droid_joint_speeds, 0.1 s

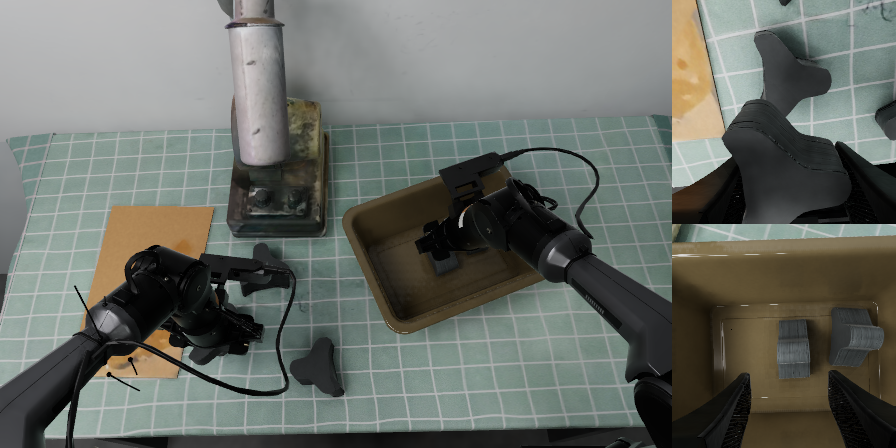R joints 23 93 -61 -2 42 7, 336 -153 125, 30 12 -95, 34 -94 -1, 55. L joints -24 83 -46 -4 60 -16, 188 189 107, -3 1 -100, -15 -99 0, 56. Camera -7 6 853, 45 2 -89, -2 -100 -3

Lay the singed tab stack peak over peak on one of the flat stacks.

[0.01, 0.01, -0.01, -0.01, 0.01, 0.01, 0.44, 0.00, 0.00, 0.00, 0.00, 0.00, 0.00, 0.50]
